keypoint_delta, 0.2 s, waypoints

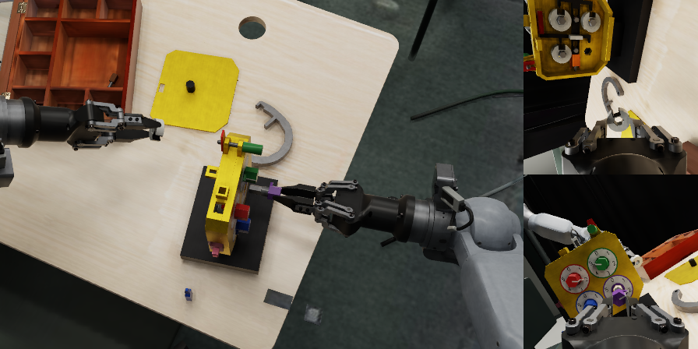R 28 934 360, -98 0 20, 18 50 85, 18. L -168 925 462, 85 49 19, -49 87 -4, 33. Camera 1015, 0 92 39, 100 0 0

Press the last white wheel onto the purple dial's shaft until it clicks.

R501500500502510515496492484 L508517486534447493497502487
